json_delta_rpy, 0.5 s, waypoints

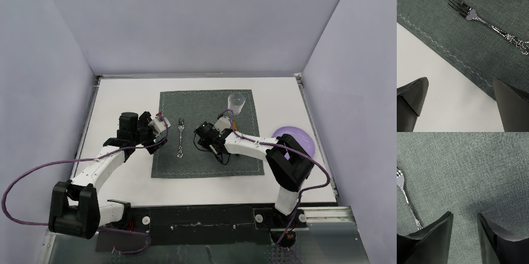R 322 -31 52, 63 1 -78, -37 -87 -31, 32. L 328 198 116, 61 -50 -62, -77 -55 -32, 91. Camera -156 27 953, 51 -2 -86, -2 -100 1

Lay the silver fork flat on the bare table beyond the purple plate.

{"right": {"position": {"x": 26.2, "y": 108.2, "z": -0.8}, "rotation": {"roll": -12.9, "pitch": 9.3, "yaw": 21.3}, "grip": 0.34}, "left": {"position": {"x": 0.2, "y": 50.2, "z": 25.9}, "rotation": {"roll": -18.8, "pitch": 7.0, "yaw": 15.8}, "grip": 1.00}}
